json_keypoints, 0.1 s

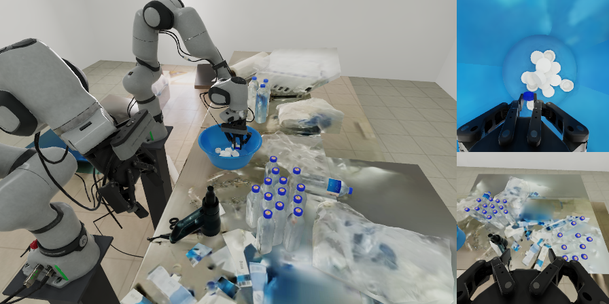R 349 -449 397, 48 -1 -88, -1 -100 1, 90. L 475 282 36, 1 0 -100, -99 17 -1, 27. Camera 552 -826 816, -9 80 -59, 99 11 0
{"right": {"points": [291.1, -446.8, 501.7, 349.9, -393.7, 396.2, 348.3, -503.3, 397.2]}, "left": {"points": [473.7, 282.3, 155.6, 451.6, 286.3, 35.4, 498.1, 278.6, 35.8]}}

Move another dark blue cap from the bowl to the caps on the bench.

{"left": {"points": [465.3, 284.1, 207.8, 455.3, 285.9, 87.8, 475.1, 282.6, 87.8]}}
